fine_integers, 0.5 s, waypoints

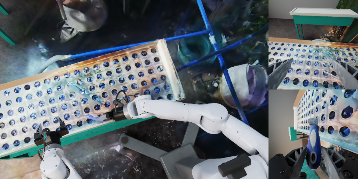R 446 388 122, 16 86 -48, -8 -47 -88, 30. L 501 589 265, 82 -1 -57, -1 -100 0, 83. Camera 251 293 1465, 20 -8 -98, -39 -92 0
44614,38821,12232,-20666,1825,-1116,2962,50130,58889,26493,27772,-202,14564,8259

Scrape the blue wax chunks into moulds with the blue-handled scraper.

45799,36721,12515,-21247,954,-2429,0,50140,58885,26498,27784,-205,14560,8260
